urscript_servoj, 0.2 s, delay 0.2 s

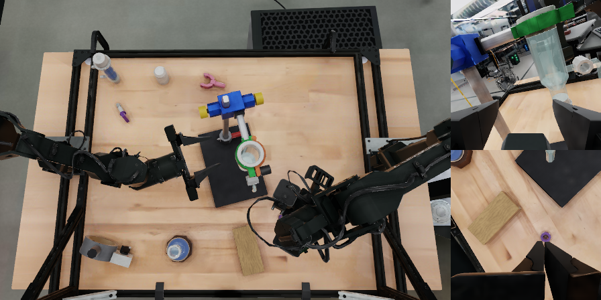R joints 28 97 99 -77 7 58, -143 -138 245, 1 27 -96, 86 -49 -13, 0. L joints -13 90 33 56 -33 -159, -9 33 230, 34 -94 -3, -88 -30 -37, 60. Camera -160 -3 949, 21 1 -98, 0 -100 -1
servoj([0.4961, 1.6856, 1.7214, -1.3481, 0.1184, 1.0042]) # right
rq_move(255) # right
servoj([-0.2275, 1.5765, 0.5798, 0.9782, -0.5783, -2.7694]) # left
rq_move(63) # left

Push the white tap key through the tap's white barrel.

servoj([0.5061, 1.6717, 1.6244, -1.2998, 0.0840, 0.7985]) # right
servoj([-0.2142, 1.4574, 0.5809, 0.6725, -0.5926, -2.6537]) # left
rq_move(60) # left
